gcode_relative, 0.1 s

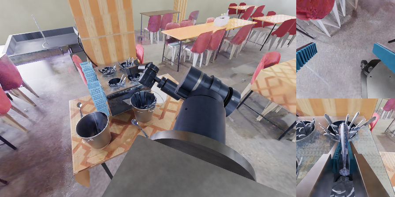R 547 -780 304, 73 -54 -43, -59 -81 0, 12. L 334 420 35, 53 0 -85, 0 -100 0, 92. Base. Head -67 42. Camera 104 -71 765, 31 -67 -67, -91 -41 -1

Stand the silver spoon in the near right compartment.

T1 G91 G1 X0.5 Y-0.2 Z-1.6 A0.0 B0.0 C0.0 S4.7
T2 G91 G1 X0.0 Y0.0 Z0.0 A0.0 B0.0 C0.0 S91.6
